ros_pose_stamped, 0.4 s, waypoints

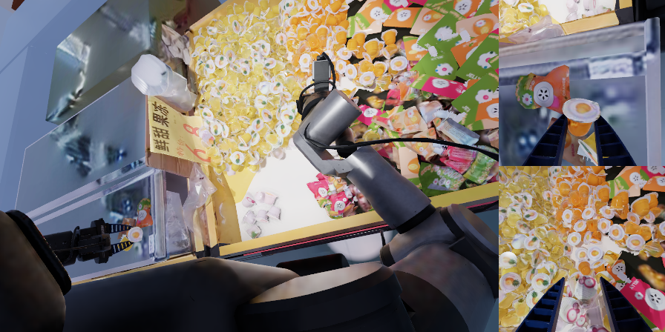R 492 -212 192, 70 1 -71, -24 -94 -25, 47. L 236 433 310, 17 -30 -94, -98 6 -20, 31. Camera 75 -272 853, 37 41 -84, -17 -86 -49
right_pose: {position: {x: 0.4915, y: -0.2116, z: 0.1917}, orientation: {x: -0.911, y: 0.160, z: -0.373, w: 0.072}}
right_gripper: {position: 0.0472}
left_pose: {position: {x: 0.2363, y: 0.4333, z: 0.3105}, orientation: {x: 0.663, y: -0.728, z: 0.171, w: 0.037}}
left_gripper: {position: 0.0310}

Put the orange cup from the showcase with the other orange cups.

right_pose: {position: {x: 0.4914, y: -0.2121, z: 0.1918}, orientation: {x: -0.911, y: 0.162, z: -0.372, w: 0.072}}
right_gripper: {position: 0.0485}
left_pose: {position: {x: 0.2376, y: 0.4227, z: 0.3419}, orientation: {x: 0.664, y: -0.727, z: 0.170, w: 0.038}}
left_gripper: {position: 0.0205}
